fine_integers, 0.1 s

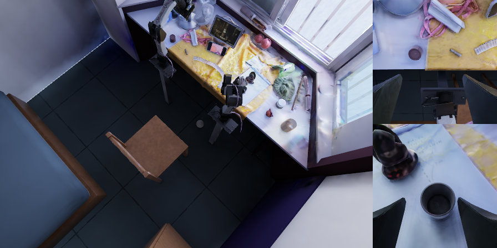R 278 -270 48, 82 -47 -32, -52 -85 -7, 77. L 276 373 310, 45 0 -89, -2 -100 -1, 87. Camera -580 -503 1650, 21 20 -96, 70 -71 0
27750,-27013,4791,22537,-6965,16558,7668,27600,37348,31015,-30518,281,-7294,8700

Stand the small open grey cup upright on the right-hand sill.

27582,-27622,3601,22878,-5843,15765,7435,27601,37349,31019,-30517,281,-7297,8700
